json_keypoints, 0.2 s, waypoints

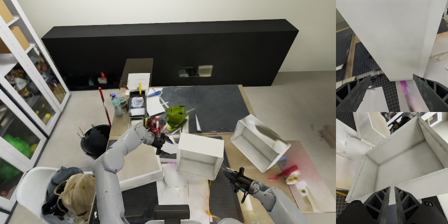R 340 -295 212, 68 66 -33, 55 -17 82, 6. L 523 5 162, -4 -78 -62, -95 23 -23, 70. Camera -79 -4 1174, 68 2 -74, 0 -100 -3
{"right": {"points": [258.9, -374.2, 251.5, 333.2, -293.0, 201.9, 347.5, -297.3, 222.9]}, "left": {"points": [528.0, 99.2, 236.9, 480.7, 15.7, 152.1, 565.5, -4.8, 172.2]}}

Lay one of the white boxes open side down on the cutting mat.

{"right": {"points": [315.1, -399.1, 238.7, 376.2, -315.3, 177.6, 391.2, -319.4, 190.2]}, "left": {"points": [526.6, 99.9, 235.8, 480.7, 15.6, 151.3, 564.6, -4.1, 171.7]}}
